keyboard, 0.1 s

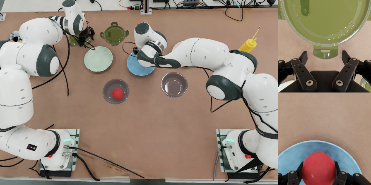R 6 1012 593, 4 99 14, 97 0 -25, 62. L -397 1025 723, -1 100 -1, 64 2 77, 78. Camera 1041, -3 95 32, 100 3 0

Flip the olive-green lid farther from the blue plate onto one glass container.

L> d1 f1 w1 x1
